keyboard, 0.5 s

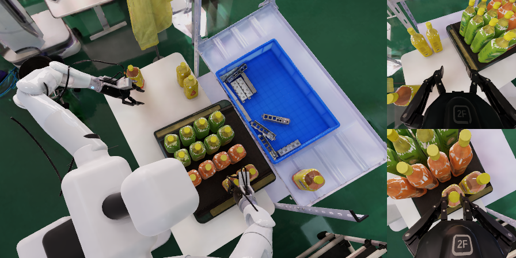R 216 1198 65, -2 91 41, 100 1 3, 30. L -266 1184 509, 72 69 4, 6 -1 -100, 65. Camera 1446, 0 96 27, 100 0 0

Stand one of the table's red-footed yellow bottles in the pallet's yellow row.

R> f3 x30 L> a77 f7 w115 i2 q29 l6
